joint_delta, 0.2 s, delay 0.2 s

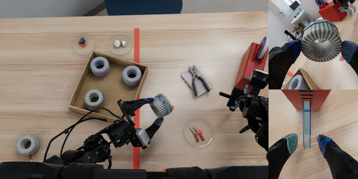R joints 10 51 -33 73 69 -27 -28, 308 -331 60, 47 -19 -86, -37 -93 1, 31. L joints -5 -22 56 70 20 16 -32, 247 -49 134, 57 -82 -1, -62 -42 -66, 62. Camera -1 -11 865, 39 3 -92, 2 -100 -3

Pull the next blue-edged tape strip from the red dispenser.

R495490519496488508492473 L500500500500500500500484
